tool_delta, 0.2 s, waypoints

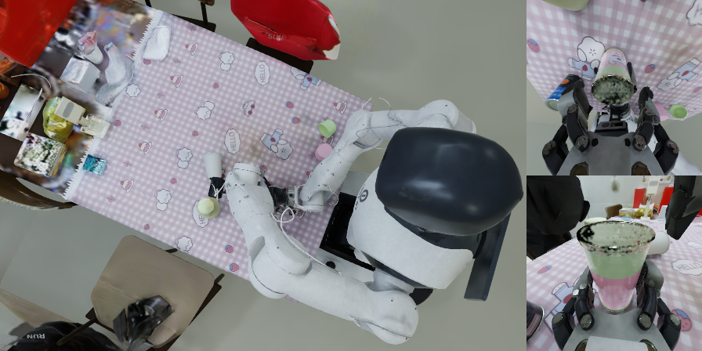R -68 1322 132, -100 -1 4, 4 -1 100, 74. L -59 1256 133, -1 100 0, 18 1 98, 86. Camera 1388, -1 99 15, 100 1 0

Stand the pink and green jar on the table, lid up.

R495501498500498500459 L500500500500500491501
